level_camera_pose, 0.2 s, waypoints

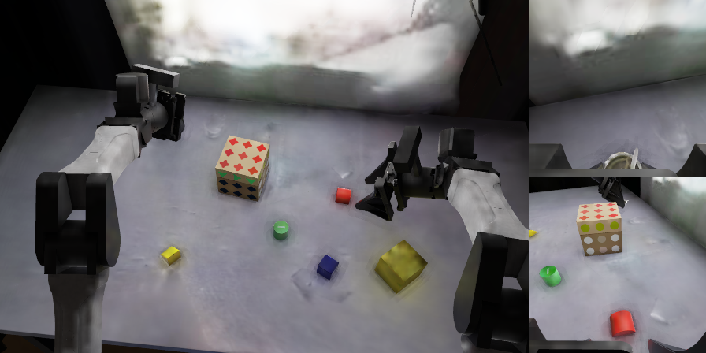R 212 790 510, -83 44 35, 40 2 92, 65. L -202 802 698, 26 56 79, 95 0 -31, 40. Camera 834, 1 82 57, 100 -1 0
R553698377417544535540502592065 L449701424526556579595500469040

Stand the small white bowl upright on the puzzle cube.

R553698378417543535540502592064 L451681425526551582595502469029
